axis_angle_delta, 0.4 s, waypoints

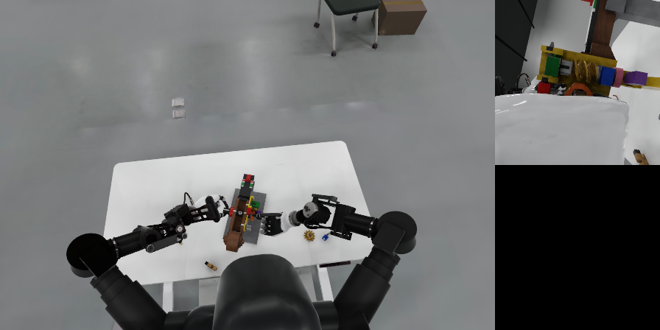R 361 -34 217, 46 89 2, 18 -6 -98, 32, tips -59 130 185, -66 180 196, -55 135 143, -77 133 138, -98 136 136. L 388 71 216, -21 -62 -76, 96 -27 -5, 19, tips 24 137 190, 30 175 202, 30 137 150, 52 135 148, 72 138 148. Camera 2 -7 1229, 50 -1 -87, -6 -100 -2

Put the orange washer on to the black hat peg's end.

right position: 0.3 1.2 -0.1; rotation: -0.55 -0.63 0.55 0.2; gripper: 0.0; thumb: 0.0 0.0 0.0
left position: 0.0 0.0 0.0; gripper: 0.0; thumb: 0.0 0.0 0.0; index: 0.0 0.0 0.0
